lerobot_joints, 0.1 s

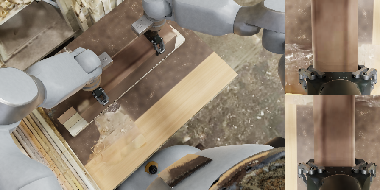R joints -18 58 -43 62 -16 -16 -63, 512 -216 143, 2 11 -99, 99 15 4, 101. L joints -15 -87 117 -67 -85 34 14, 461 44 136, 3 1 -100, -99 -15 -3, 102. Camera 113 60 1246, 22 -14 -97, -54 -84 0
{"right_j1.pos": -18.2, "right_j2.pos": 57.7, "right_j3.pos": -43.4, "right_j4.pos": 62.0, "right_j5.pos": -16.0, "right_j6.pos": -15.7, "right_j7.pos": -63.4, "right_grip.pos": 100, "left_j1.pos": -15.2, "left_j2.pos": -87.4, "left_j3.pos": 116.6, "left_j4.pos": -66.6, "left_j5.pos": -84.9, "left_j6.pos": 34.5, "left_j7.pos": 13.9, "left_grip.pos": 100}

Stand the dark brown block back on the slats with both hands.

{"right_j1.pos": -16.1, "right_j2.pos": 54.9, "right_j3.pos": -42.8, "right_j4.pos": 67.8, "right_j5.pos": -15.6, "right_j6.pos": -18.2, "right_j7.pos": -66.9, "right_grip.pos": 100, "left_j1.pos": -20.6, "left_j2.pos": -85.7, "left_j3.pos": 115.4, "left_j4.pos": -72.5, "left_j5.pos": -86.3, "left_j6.pos": 36.4, "left_j7.pos": 13.7, "left_grip.pos": 100}
